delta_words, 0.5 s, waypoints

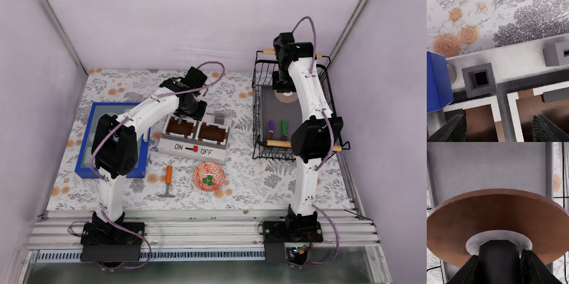R 301 707 632, 30 91 29, 95 -28 -14, 26. L -37 794 586, 17 90 39, 92 -1 -38, 47. Camera 937, 3 87 50, 100 -4 0

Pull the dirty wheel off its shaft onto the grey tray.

R right 52 down 50 near 15 tipnear 10 ccw 3 tipleft 11 close 11 L left 5 down 5 near 2 tipnear 1 ccw 1 tipleft 1 close 1
